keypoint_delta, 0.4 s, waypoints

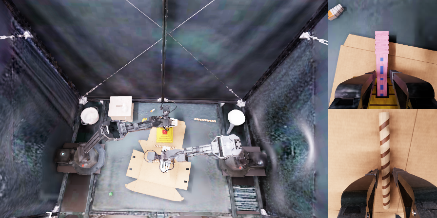R 25 1232 208, -16 99 2, 11 0 99, 19. L 30 1216 463, -1 94 33, 100 1 -2, 22. Camera 1250, 2 90 43, 100 -2 0

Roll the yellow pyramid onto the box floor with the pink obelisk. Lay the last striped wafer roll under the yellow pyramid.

R534464529487496447500500545 L500500507523505487478506485
